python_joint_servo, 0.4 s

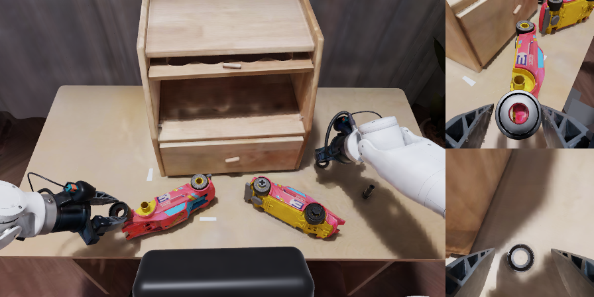R joints -34 -31 14 -79 77 40 -1, 545 -316 54, 50 18 -85, 32 -95 0, 62. L joints 49 5 -18 -119 -54 10 -29, 337 227 140, 36 -60 -71, -86 -51 0, 47. Camera -4 2 853, 58 -2 -81, -2 -100 1
right.servo_j([-0.592, -0.534, 0.251, -1.375, 1.341, 0.690, -0.021])
right.gripper.move(0.062)
left.servo_j([0.853, 0.091, -0.311, -2.073, -0.949, 0.181, -0.505])
left.gripper.move(0.047)

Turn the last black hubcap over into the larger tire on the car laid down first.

right.servo_j([-0.599, -0.556, 0.237, -1.343, 1.322, 0.678, -0.003])
right.gripper.move(0.057)
left.servo_j([0.850, 0.070, -0.316, -2.075, -0.949, 0.201, -0.493])
left.gripper.move(0.001)
